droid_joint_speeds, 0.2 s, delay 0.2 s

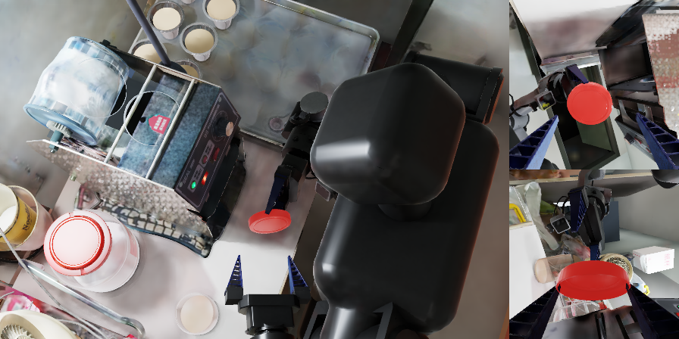R joints 8 -18 14 -94 -119 79 76, 192 17 156, 0 98 19, 10 -19 98, 89. L joints 44 42 -1 -133 116 48 21, 171 102 158, 42 -85 -31, 90 37 21, 103. Camera 139 238 1221, 11 -28 -95, -93 -36 0

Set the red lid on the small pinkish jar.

[0.00, 0.00, 0.00, 0.00, 0.00, 0.00, 0.00, 0.24, 0.01, -0.06, -0.03, 0.01, 0.02, 0.02, -0.09, 0.00]
